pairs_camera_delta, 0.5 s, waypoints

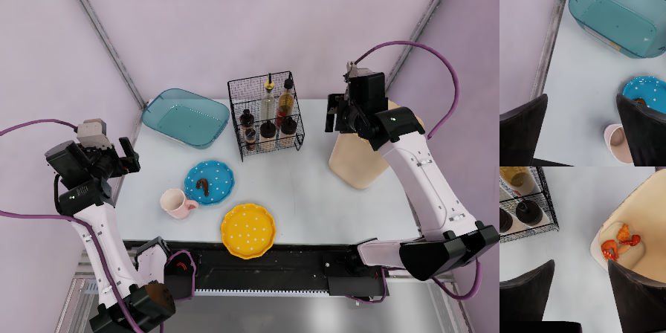R 269 -133 700, 8 -37 92, 100 0 -9, 67. L -380 -28 700, -12 -54 83, 99 -14 5, 85. Camera 849, -3 -51 -86

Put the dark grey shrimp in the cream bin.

R: position x=-185 y=+68 z=+70 rotation rx=-2.5 ry=-11.1 rz=-21.3 grip=+1 | L: grip=+1
